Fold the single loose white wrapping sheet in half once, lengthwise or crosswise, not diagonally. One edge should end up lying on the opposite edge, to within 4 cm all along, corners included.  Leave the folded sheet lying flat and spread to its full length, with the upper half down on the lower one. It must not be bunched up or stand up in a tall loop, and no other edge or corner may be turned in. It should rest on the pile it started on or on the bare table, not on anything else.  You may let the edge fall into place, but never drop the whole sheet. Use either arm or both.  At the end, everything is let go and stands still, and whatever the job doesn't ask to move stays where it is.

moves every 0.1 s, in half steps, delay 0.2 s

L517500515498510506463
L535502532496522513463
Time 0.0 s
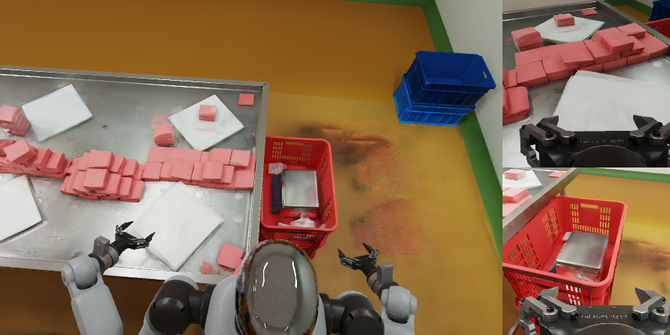C558 R606789337486558580598498519102e594749197 L407786354534558574590502457102e423760225

L561502556495540526472
L578506569495552532490e379448577
L586508573495558534500e370432601
L579518567490556535500
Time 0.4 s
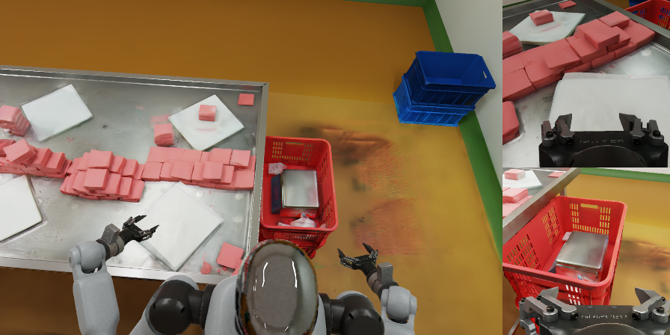C558 R606789337486558580598498519102e594749197 L417786365541566563576514436066e409754236

L569522565492556537500
L564524561492556535500
L559530556492556535500
L553528548494548529500
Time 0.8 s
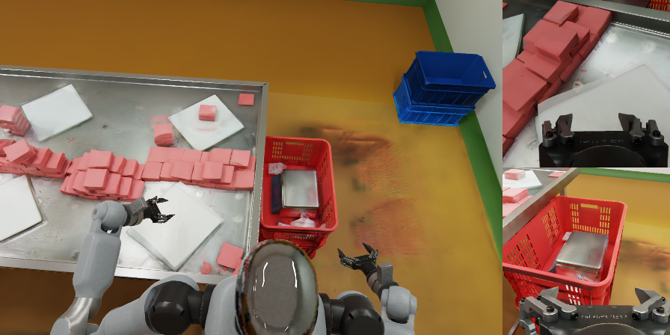C558 R606789337486558580598498519102e594749197 L433790378544580541539524411065e388738261

L525524530494530521500
L521530529493534525500
L535536539493548533500
L553538550492558535500e565578640
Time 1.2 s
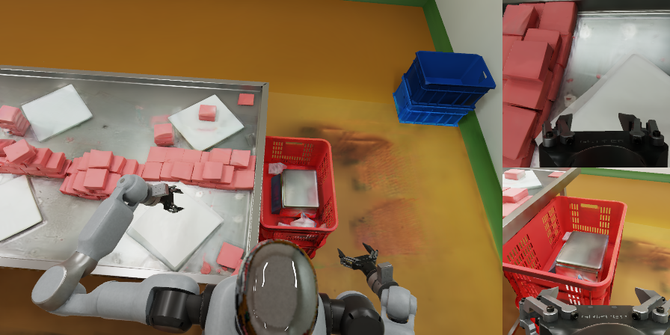C558 R606789337486558580598498519102e594749197 L440795386537589526507525403065e383727287

L555538550493558533500
L534546543492554535500
L534550536492554535500
L526546528492546529500e541468592
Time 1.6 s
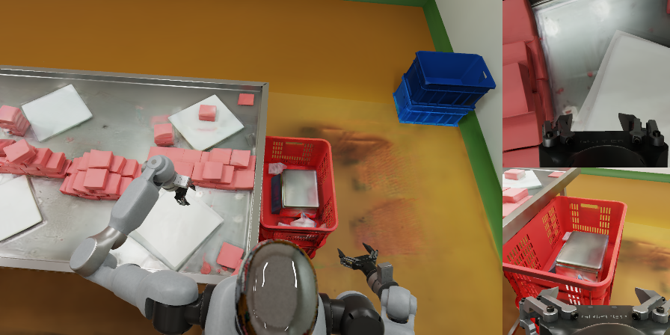C558 R606789337486558580598498519102e594749197 L449803395519598509461516409065e394737310

L515542521493540527500e533462576
L505532514497528520500
L506522508498520514500
L499510504498508506500
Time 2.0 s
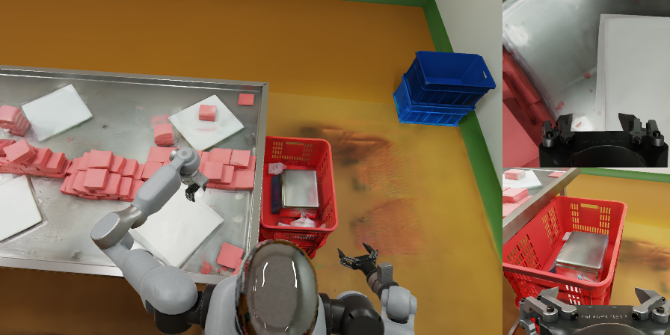C558 R606789337486558580598498519102e594749197 L453811399504600502437504423065e402735325

L501504502e502486509
Le496486505
L496500501
hold
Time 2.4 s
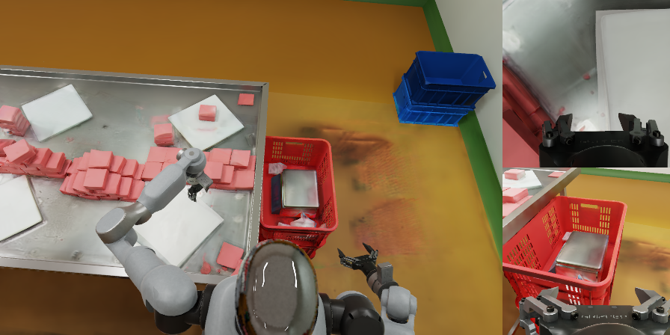C558 R606789337486558580598498519102e594749197 L454813400500600501432501427065e404734328

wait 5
L498502499
L497506497
L497506495
L495508495e490468508
L495508495e489460509
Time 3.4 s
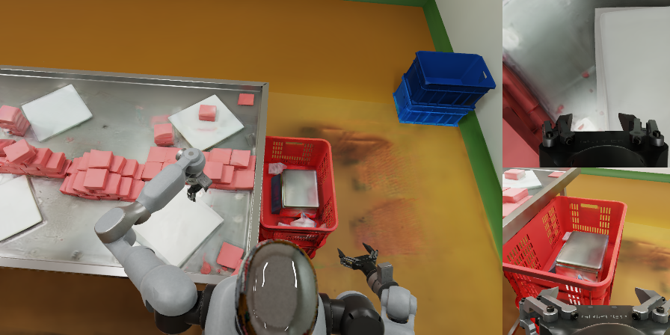C558 R606789337486558580598498519102e594749197 L453814400500600501432500426065e403732328

L490504497
L497506497
L499508498
L497506495e496474507
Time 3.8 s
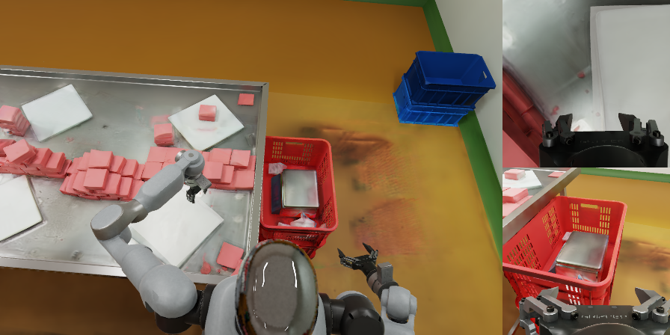C558 R606789337486558580598498519102e594749197 L452815399500600501432500427065e401727329

L497510495e497470510
L495506503
L500510500
L502508501
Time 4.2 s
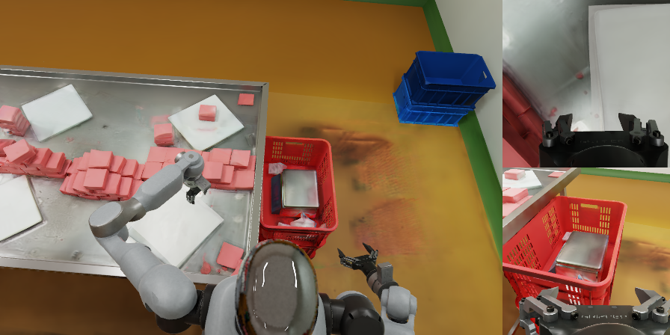C558 R606789337486558580598498519102e594749197 L452816398500600501432500427065e401725330

L502510501e503484511
L500512500e503480511
L500500500
L500500500
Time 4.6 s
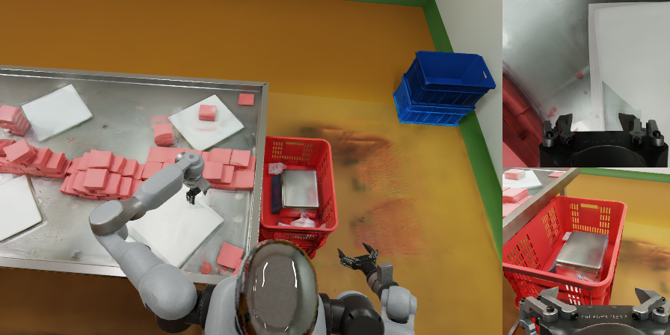C558 R606789337486558580598498519102e594749197 L452818399500600501432500427066e401723330

hold
hold
L500498500500500500460
L500496500500500500460
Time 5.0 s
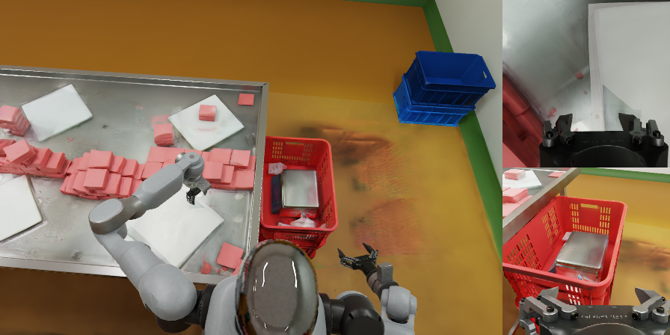C558 R606789337486558580598498519102e594749197 L452818399500600501432500427065e401722331

L502498501500500500460
L504500501500500500463
L502500499500500500475
L502500499500500500489
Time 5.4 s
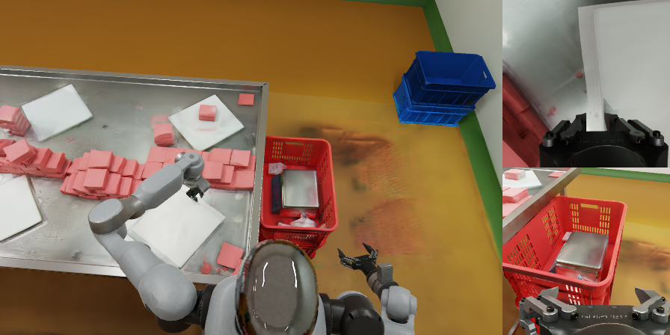C558 R606789337486558580598498519102e594749197 L452817399499600501432500426019e401722331

L500500500500500500493
L500500500500500500493
L500500500500500500493
L499470498506500493493
L495442495511500489493
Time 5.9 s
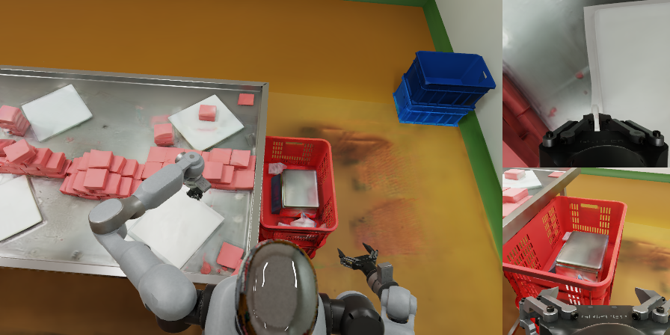C558 R606789337486558580598498519102e594749197 L452817399499600501432500426008e400721330

L486414490522500481493
L491406481530502473493
L475408464533502472493
L472414451531504471493
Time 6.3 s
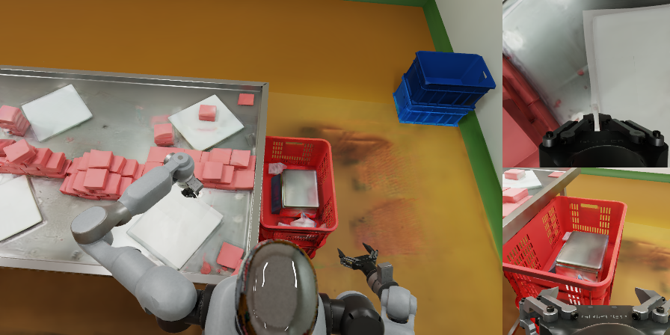C558 R606789337486558580598498519102e594749197 L448803397512598515435520427008e389714315

L461424439531502471493
L455432436533502472493
L447450423531502471493
L442464418531502471493
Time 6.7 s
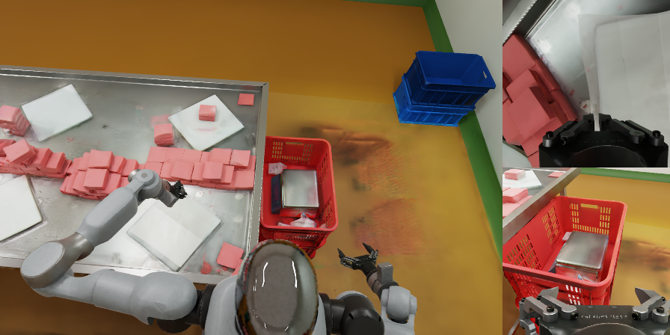C558 R606789337486558580598498519102e594749197 L440789388530589535440546435008e379703288

L434484415528500473493
L432496415528498473493e529418410
L428516416523498475493e525436449
L424530415520498479493
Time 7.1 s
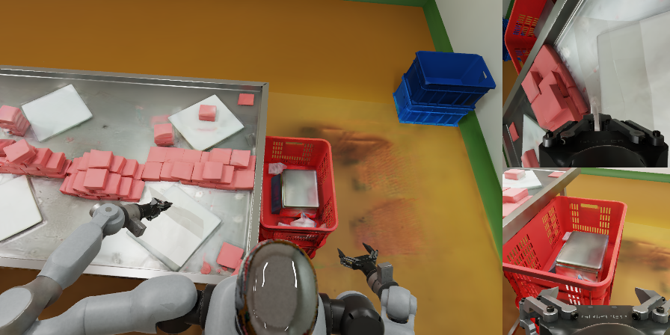C558 R606789337486558580598498519102e594749197 L427782371549566556454575452008e380686257

L424546421517498482493
L427556426517498484493
L436568439514498487493e484520552
L441578444508498492493e480528571
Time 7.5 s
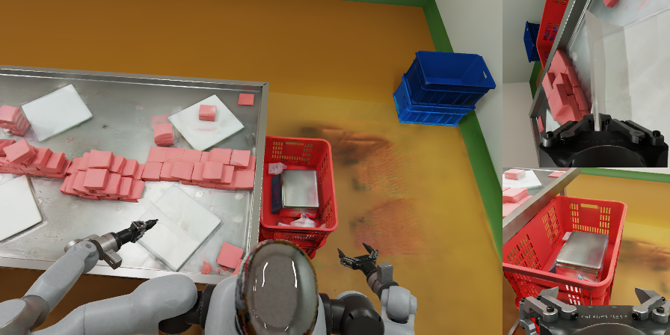C558 R606789337486558580598498519102e594749197 L415788357558551564465586463008e382680254

L453586454503498497493
L457588459500498500493
L474564474
L481542485
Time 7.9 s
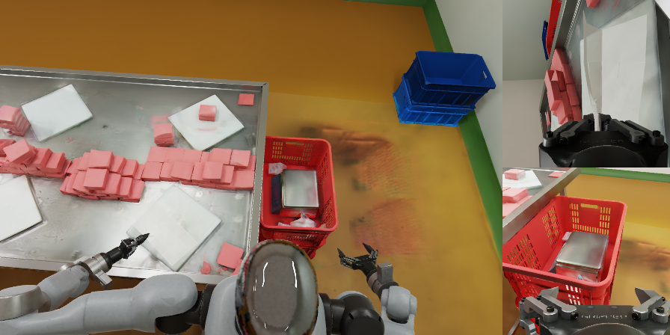C558 R606789337486558580598498519102e594749197 L406802348560542568471591470008e379686265

L491520493
L497508497
hold
hold
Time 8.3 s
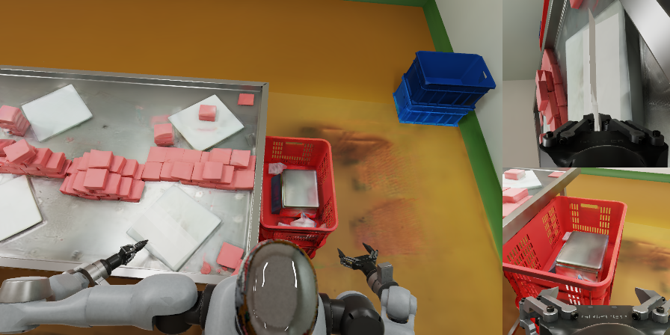C558 R606789337486558580598498519102e594749197 L403810345560542568471591470008e377691272

hold
hold
L499500498500502500528
L497498495500502500528
L487492486500500500523
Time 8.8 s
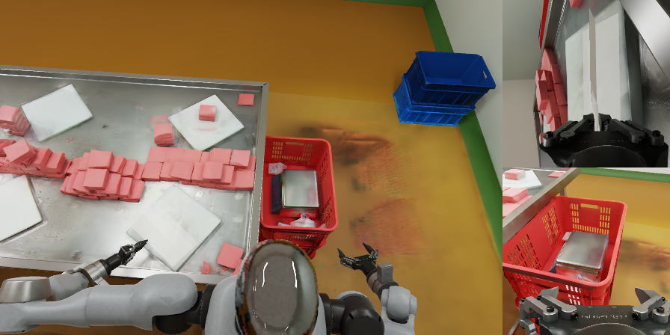C558 R606789337486558580598498519102e594749197 L403810345560542568471591470010e377691271

L478484475500500500507
L465464461
L458446455
L462424465
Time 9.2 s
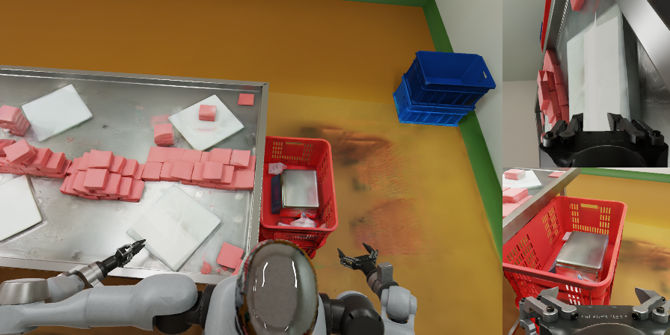C558 R606789337486558580598498519102e594749197 L400806340561542567471591470034e378687268

L473412472
L487442488e515456477
L499480498e505482504
L508500502
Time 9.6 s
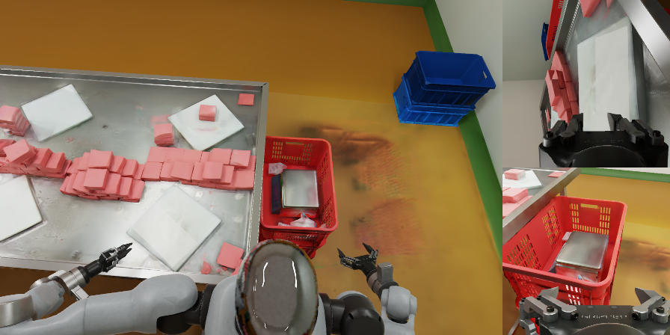C558 R606789337486558580598498519102e594749197 L392792334560542568470591469034e381679259

hold
hold
hold
hold
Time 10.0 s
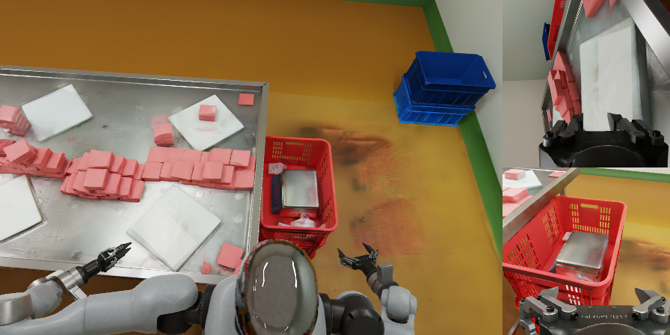C558 R606789337486558580598498519102e594749197 L393792334560542568471591469034e381678259

hold
hold
hold
hold
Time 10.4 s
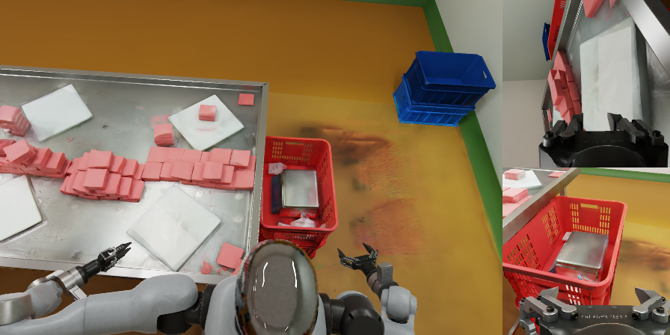C558 R606789337486558580598498519102e594749197 L393792334560542568471591470034e381678259

hold
hold
hold
hold
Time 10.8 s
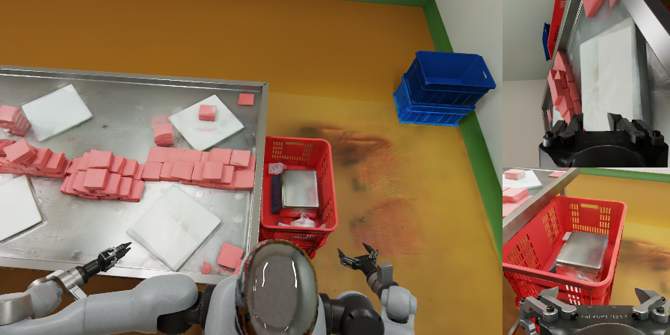C558 R606789337486558580598498519102e594749197 L393792334560542568471591470034e381678259

hold
hold
hold
hold
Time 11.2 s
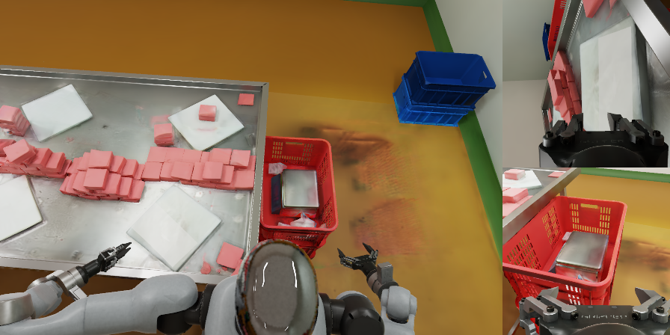C558 R606789337486558580598498519102e594749197 L393792334560542568471591470034e381678259

done
